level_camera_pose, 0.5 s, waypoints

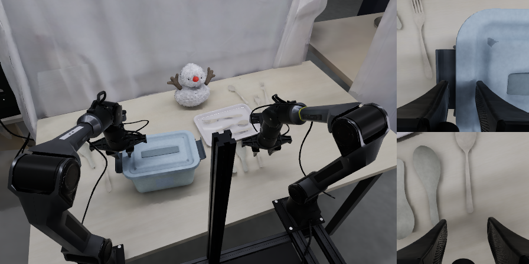R 221 751 621, 1 98 18, 100 -3 7, 44. L -242 685 560, -4 98 19, 98 0 20, 30. Camera 838, 0 72 69, 100 0 0
R555688405501598518600497507044 L440671390496598519598500520030

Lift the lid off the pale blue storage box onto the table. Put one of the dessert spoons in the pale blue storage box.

R557694407498598521600500509045 L440670390496598520598500520029
